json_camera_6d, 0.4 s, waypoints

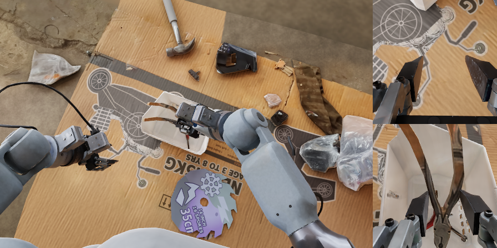R -23 -19 1139, -53 -11 84, 36 -93 10, 38. L -208 83 1105, 45 8 89, 41 86 -29, 49. Camera 1197, 0 -33 -94
{"right": {"position": [-0.023, -0.019, 1.139], "rotation": [-0.768, -0.360, -0.530, 0.362, -0.926, 0.105], "gripper": 0.038}, "left": {"position": [-0.208, 0.083, 1.105], "rotation": [0.789, -0.500, -0.358, 0.414, 0.862, -0.292], "gripper": 0.049}}

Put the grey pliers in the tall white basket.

{"right": {"position": [-0.022, -0.013, 1.154], "rotation": [-0.766, -0.372, -0.524, 0.367, -0.923, 0.118], "gripper": 0.000}, "left": {"position": [-0.208, 0.083, 1.105], "rotation": [0.789, -0.500, -0.358, 0.414, 0.862, -0.292], "gripper": 0.050}}
